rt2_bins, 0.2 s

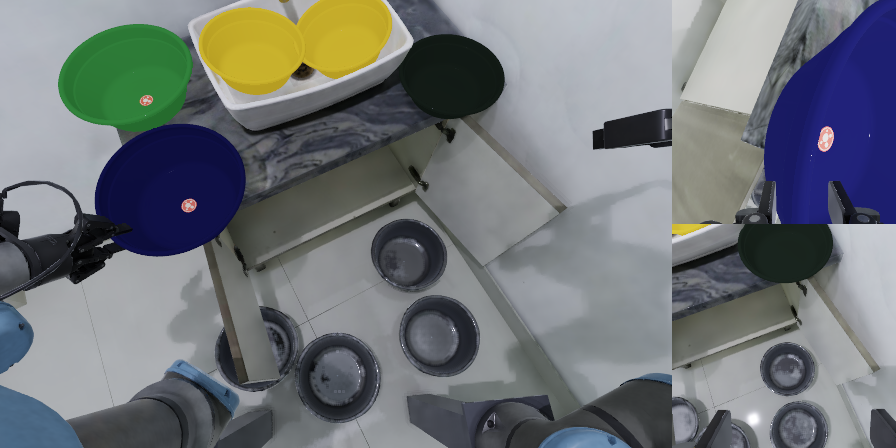R 373 -358 404, 46 2 -89, 2 -100 -1, 88. L 432 391 96, 51 -42 -75, 58 -48 66, 37. Camera 155 4 752, 38 -4 -93, -9 -100 0

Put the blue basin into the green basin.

0 128 128 128 128 128 128 0 128 128 128 128 128 128 255
